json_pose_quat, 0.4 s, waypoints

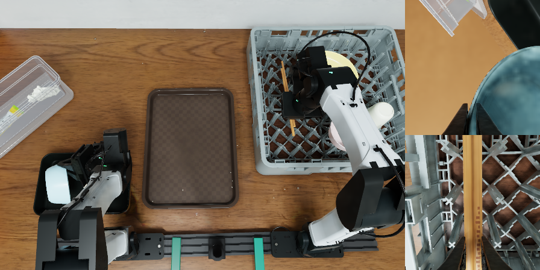R 353 -217 153, 17 2 -99, 0 -100 -2, 12. L 214 423 130, 9 98 -20, -63 -10 -77, 6. Camera 9 46 907, 35 -1 -94, -1 -100 0
{"right": {"position": [0.353, -0.217, 0.153], "rotation": [0.009, -0.996, 0.003, -0.085], "gripper": 0.012}, "left": {"position": [0.214, 0.423, 0.130], "rotation": [0.607, -0.719, 0.288, 0.178], "gripper": 0.006}}

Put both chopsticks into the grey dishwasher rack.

{"right": {"position": [0.351, -0.219, 0.079], "rotation": [-0.002, -1.000, 0.004, 0.019], "gripper": 0.000}, "left": {"position": [0.213, 0.419, 0.168], "rotation": [0.631, -0.734, 0.230, 0.097], "gripper": 0.000}}
